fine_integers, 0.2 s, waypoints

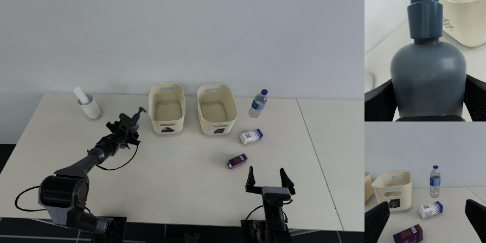R 189 -307 225, 100 -6 -3, -6 -100 2, 105. L 413 263 137, 72 -6 -69, -41 -84 -36, 71. Camera -81 -6 952, 56 2 -83, 2 -100 -1
18883,-30741,22452,22109,-414,21544,10486,41306,26313,13750,-26168,8038,-11529,7123

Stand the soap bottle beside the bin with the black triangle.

18884,-30746,22468,22098,-401,21539,10486,46088,26926,17140,-25476,6636,-14561,3004
